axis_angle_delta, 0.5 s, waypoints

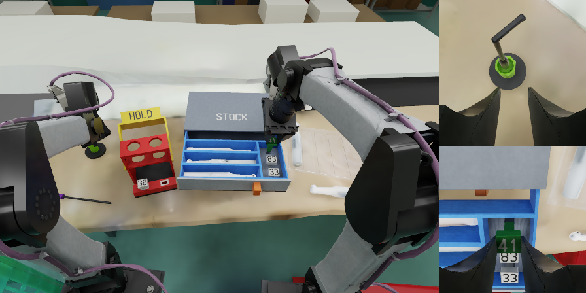R 363 -132 155, 38 3 -92, 7 -100 -1, 26. L 370 404 102, 55 59 -59, 74 -68 1, 31. Camera -69 -6 628, 64 3 -77, 7 -100 2

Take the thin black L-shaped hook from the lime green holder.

right position: 0.0 0.0 0.0; gripper: 0.0
left position: -0.3 0.9 0.2; rotation: 0.57 0.27 0.78 1.9; gripper: 3.2
